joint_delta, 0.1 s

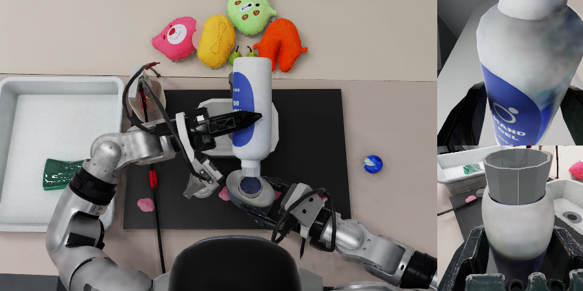R joints 1 -72 43 -43 39 -4 2, 187 -19 85, 44 86 -24, 89 -46 -1, 45. L joints -38 40 -22 -8 52 -47 -1, 273 -17 205, 23 -97 8, 40 2 -92, 54. Camera 3 3 849, 33 4 -94, 2 -100 -4

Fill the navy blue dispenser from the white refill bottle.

R498504499501496495500483 L500499502498498502501483
